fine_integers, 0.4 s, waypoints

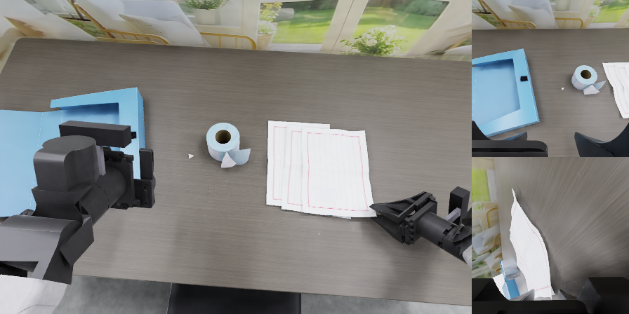R 370 -314 39, 63 53 -57, -44 -35 -82, 36. L 337 214 213, 73 -3 -68, -2 -100 1, 74. Camera 151 3 749, 43 4 -90, 9 -100 0
36962,-31423,3853,-20024,9523,-4894,3551,33694,21416,21250,28612,-232,12428,7400

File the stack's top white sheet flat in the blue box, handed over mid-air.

36344,-31537,1920,-20256,9696,-4674,2534,33690,21415,21240,28614,-232,12423,7400
